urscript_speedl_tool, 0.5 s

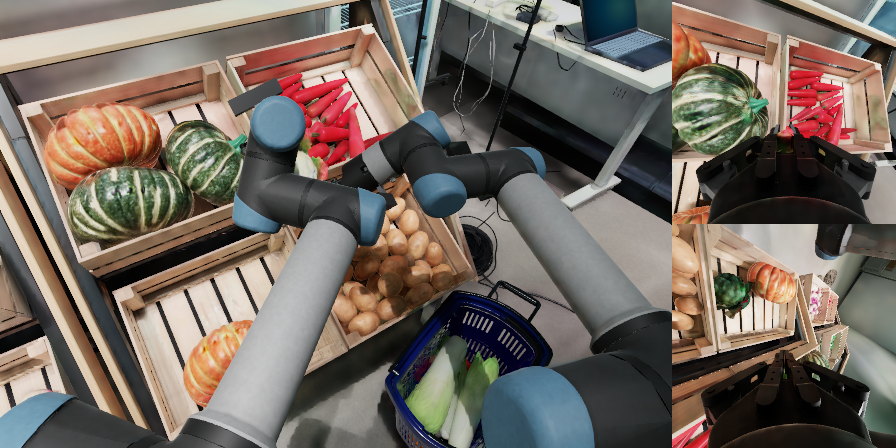R -56 584 594, -80 59 -11, -38 -64 -67, 1. L -134 492 708, -19 62 76, 87 -25 43, 16. Camera 1459, 0 73 69, 100 0 0

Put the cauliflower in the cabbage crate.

speedl(in_tool([0.032, 0.014, 0.027, 0.00, 0.06, -0.09]), a=5) # right
rq_move(255) # right
speedl(in_tool([-0.028, -0.045, -0.014, 0.03, 0.05, -0.09]), a=5) # left
rq_move(207) # left
